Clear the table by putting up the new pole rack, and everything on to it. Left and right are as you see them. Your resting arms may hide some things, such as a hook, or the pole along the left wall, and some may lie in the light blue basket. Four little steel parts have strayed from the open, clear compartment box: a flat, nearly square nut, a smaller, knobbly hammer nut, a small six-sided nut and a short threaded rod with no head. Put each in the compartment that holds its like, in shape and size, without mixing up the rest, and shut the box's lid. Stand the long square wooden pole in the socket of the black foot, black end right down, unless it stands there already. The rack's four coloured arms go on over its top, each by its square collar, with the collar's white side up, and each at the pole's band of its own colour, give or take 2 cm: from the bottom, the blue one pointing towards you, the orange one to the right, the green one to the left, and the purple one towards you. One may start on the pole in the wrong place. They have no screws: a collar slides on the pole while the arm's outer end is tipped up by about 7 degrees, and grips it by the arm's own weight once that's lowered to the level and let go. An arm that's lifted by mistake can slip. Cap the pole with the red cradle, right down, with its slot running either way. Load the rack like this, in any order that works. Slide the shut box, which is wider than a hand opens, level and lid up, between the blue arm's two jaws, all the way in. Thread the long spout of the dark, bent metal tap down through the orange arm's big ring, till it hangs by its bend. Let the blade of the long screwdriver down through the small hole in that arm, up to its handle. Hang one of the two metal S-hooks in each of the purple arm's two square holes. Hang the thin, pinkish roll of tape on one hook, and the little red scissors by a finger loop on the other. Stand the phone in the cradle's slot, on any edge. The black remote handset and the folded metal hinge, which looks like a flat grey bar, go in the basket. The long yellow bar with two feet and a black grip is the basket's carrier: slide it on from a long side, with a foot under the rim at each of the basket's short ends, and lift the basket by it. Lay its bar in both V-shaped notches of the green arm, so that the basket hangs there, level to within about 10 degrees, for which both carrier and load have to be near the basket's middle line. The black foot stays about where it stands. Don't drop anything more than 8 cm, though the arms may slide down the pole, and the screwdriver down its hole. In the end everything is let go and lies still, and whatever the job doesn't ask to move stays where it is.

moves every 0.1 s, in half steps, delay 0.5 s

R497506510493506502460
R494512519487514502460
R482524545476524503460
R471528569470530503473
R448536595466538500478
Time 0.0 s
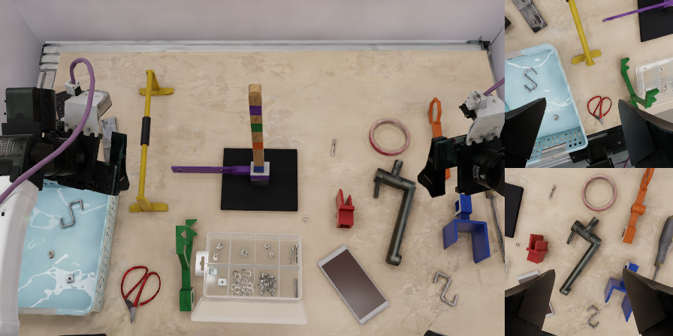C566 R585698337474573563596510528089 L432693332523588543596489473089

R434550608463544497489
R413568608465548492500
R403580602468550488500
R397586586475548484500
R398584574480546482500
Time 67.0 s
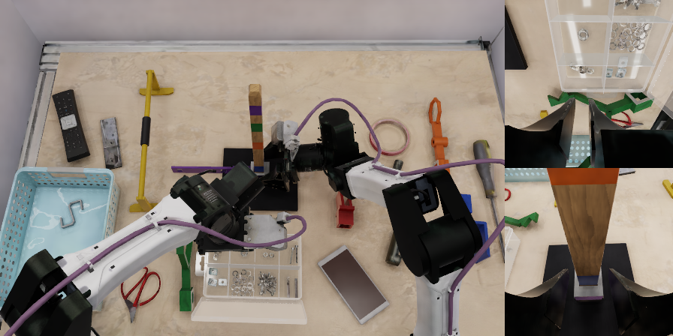C566 R498731351403522503503500600052 L481726309517599501497502400015

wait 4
R501498498500498500460
R501498498500498500460
R501498498500498500460
R502498501502500499469
R502498501502500499469
R502498501502500501469
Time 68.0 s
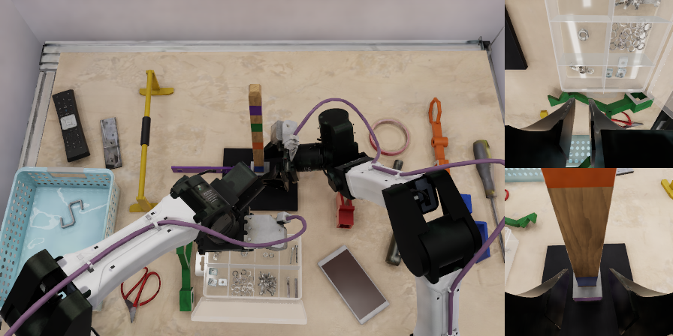C566 R498731351403522503503499600042 L481726309517599501497502400015

hold
hold
hold
hold
R502496501
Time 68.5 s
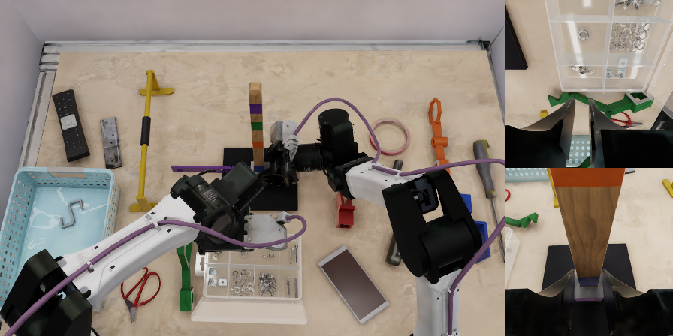C566 R498731351403522503503500600032 L481726309517599501497502400015

R499494502501500504490
R499494502502500507490
R499494502502498507490
R498494501502498509490
R498494501500498508490
R496494499499498510490
R496494499499496510490
R496496499501496511490
R496498499501496511490
R496500499499496510490
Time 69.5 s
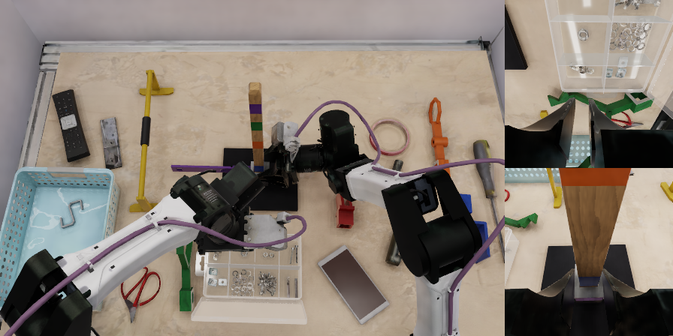C566 R498731351402520504503498600032 L481726309517599501497502400015

R498504501499496510490
R498506501500496508490
R498506501500500506490
R499508504499502504490
R501508504
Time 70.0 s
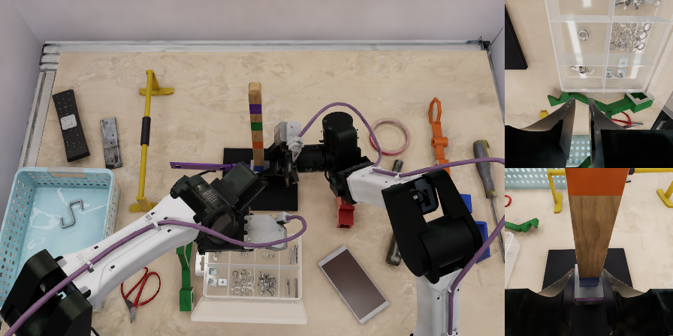C566 R498729351401516504504497600032 L481726309517599501497502400015

R503504505499504502490
R503502503
R503494503
R503484503
R503478505
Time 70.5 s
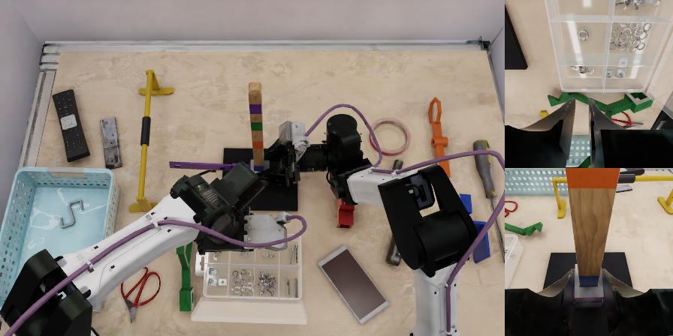C566 R498729351401510501501498600032 L481726309517599501497502400015

R503472505
R503472505
R501472504
R501472504
R501472502
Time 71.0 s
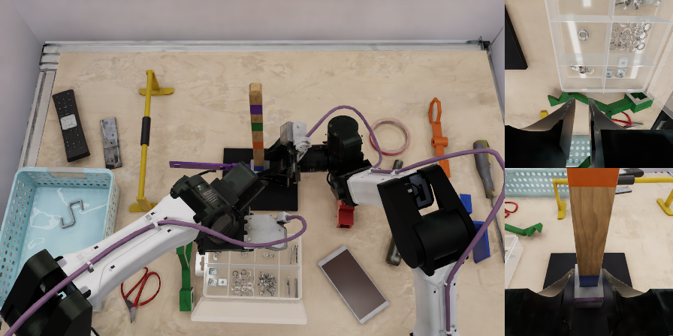C566 R498729351400510502501498600032 L481726309517599501497502400015

R503472505
R503472505
R501472504
R499474502
R499482502
R501494502
R499500502
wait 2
R499494502
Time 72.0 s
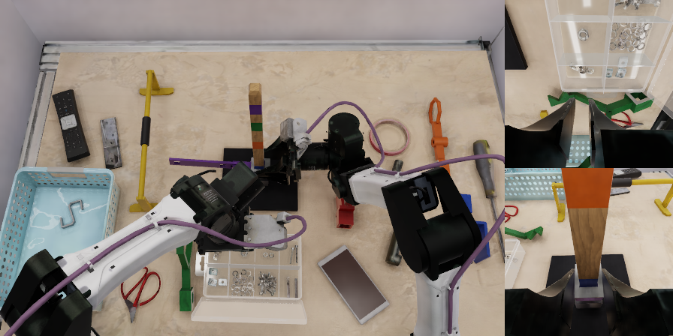C566 R498725351401510503503499600032 L481726309517599501497502400015

R499488502
R500480500
R500472500
R500466500504500501490
R500464500
R499474502
R499484502
R499492502
R498494501
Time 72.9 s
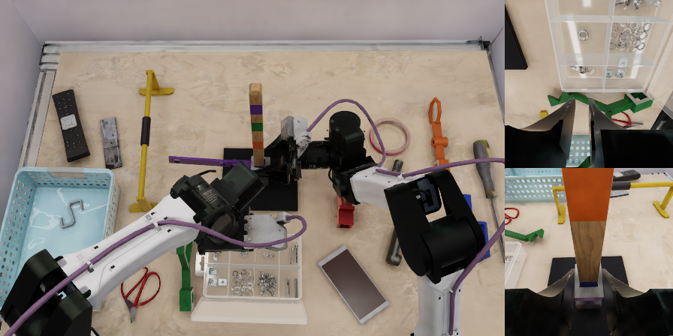C566 R498723351401510503503499600032 L481726309517599501497502400015

R498494501
R498494501
R499494502
R500494500
R500494500
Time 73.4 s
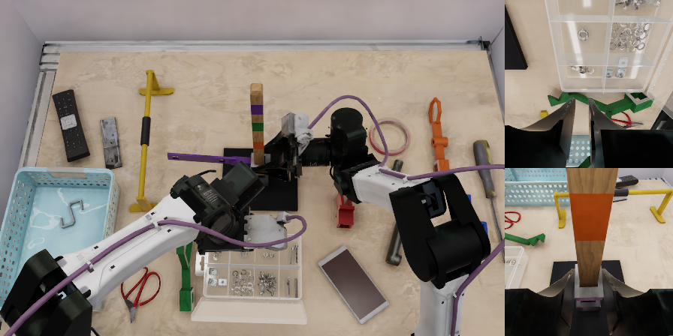C566 R498720351401510503503498600032 L481726309517599501497502400015

R500496500
hold
hold
hold
R500494500
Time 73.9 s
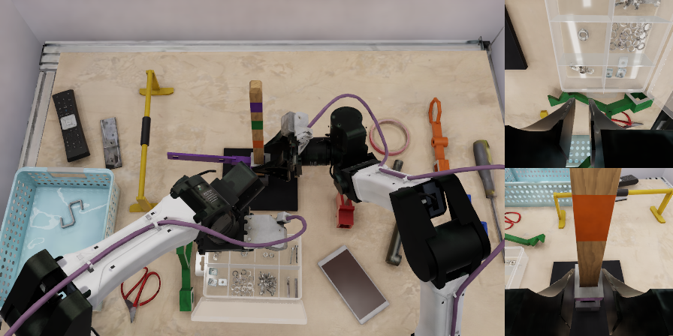C566 R498720351401510503503498600032 L481726309517599501497502400015

R500488500
R501480498
R501472498499500502490
R500470500
R498472501
R498482501
R498488501
R500492500
R500494500
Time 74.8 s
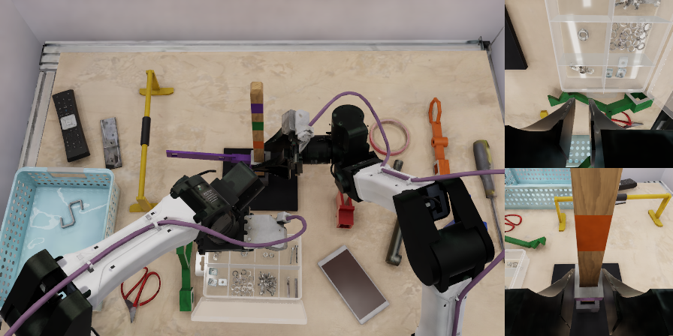C566 R498716351401510504503497600032 L481726309517599501497502400015

R500494500
R500494500
R500496500
hold
hold
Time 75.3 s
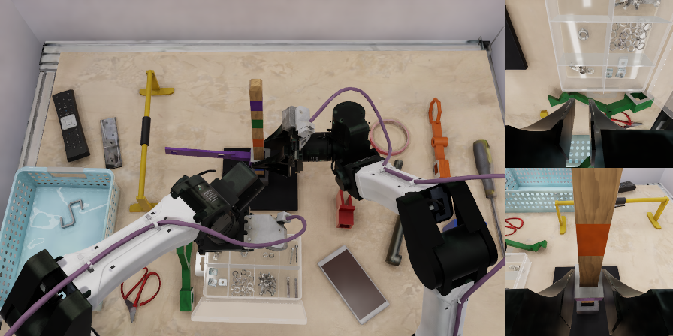C566 R498715351401510504503498600032 L481726309517599501497502400015

hold
hold
R498494499
R501488498498498499490
R501480498
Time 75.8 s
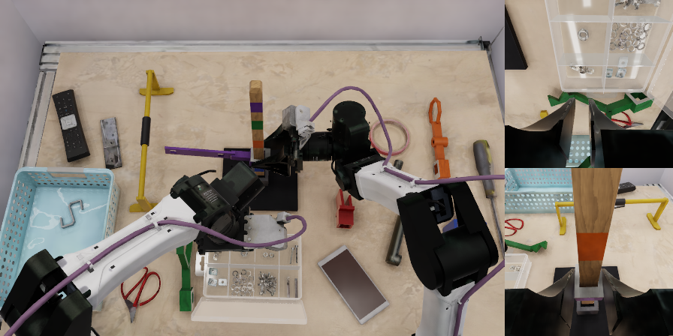C566 R498714351401509504503498600032 L481726309517599501497502400015

R501474498
R501476498
R500480500500500500490
R500488500
R500496500
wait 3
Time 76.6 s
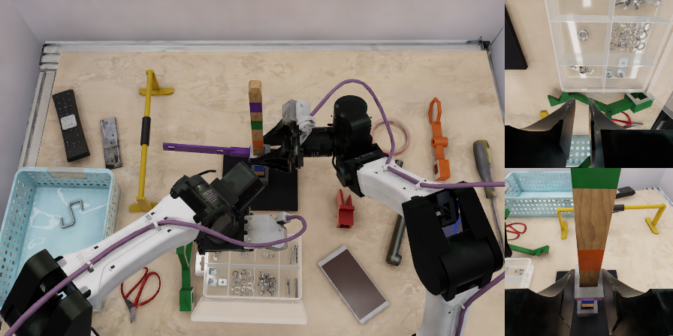C566 R498709351400509503503498600032 L481726309517599501497502400015

L506494514508496500529
L514486531517490499529
L534468567536478492522
L556454600555468485500
L575458625573456472500
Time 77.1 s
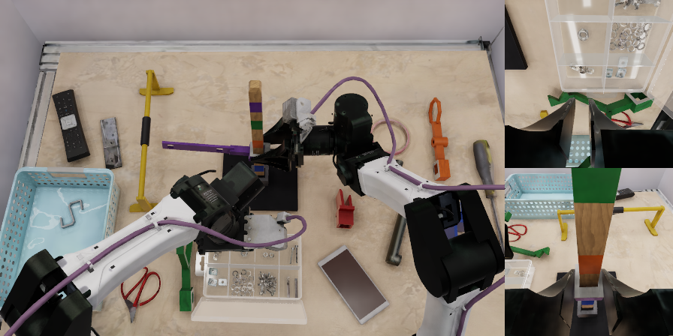C566 R498708351400509503503498600032 L481726309517599501497502400015

L585466640587444461500
L577478632590436450500
L561486616591430442500
L543474594585426432500
L535448584586424421500
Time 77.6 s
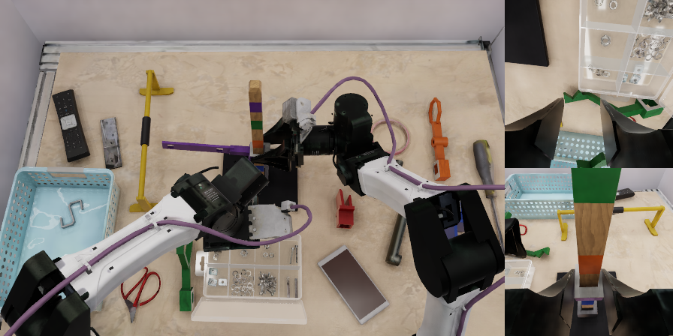C566 R498708351400509503503498600032 L486722318520596520507519402044

L523422570583424410500
L509406555582426401500
L488398534575428395500
L471388519573430388500
L481396515568434385500
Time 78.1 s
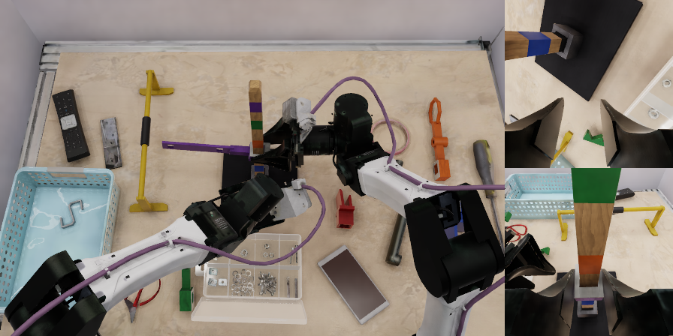C566 R498708351400509503503498600032 L495727333524572566545552427044

L492410519562438383500
L519450529552446397500
L533502531538456413500
L530528524524468440500
L529514521520478454500
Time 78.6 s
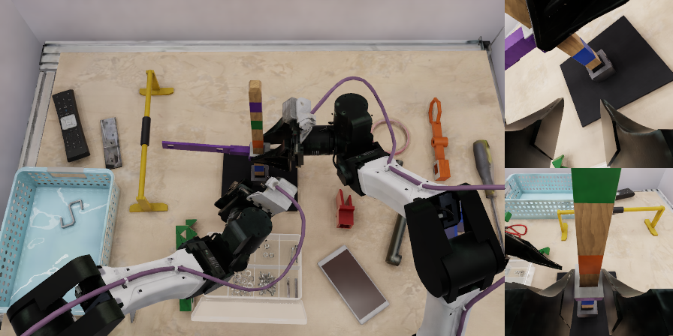C566 R498708351400509503503498600032 L494722337518531593586542470044

L517480513518484461500
L508466509516488469500
L501470502511492476500
L498476499510494482500
L501480498507496485500
